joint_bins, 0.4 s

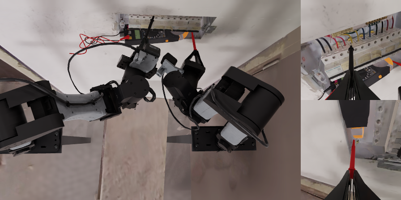R joints 49 103 11 52 60 -51, 272 -216 28, 90 -28 -33, 31 -13 94, 8. L joints -70 107 43 49 -53 0, 273 -46 137, 95 -28 -16, -31 -93 -21, 6. Camera -2 3 918, 14 -8 -99, -1 -100 8

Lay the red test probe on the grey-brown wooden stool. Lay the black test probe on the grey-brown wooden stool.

152 89 130 42 145 178 0 113 115 115 125 114 124 0
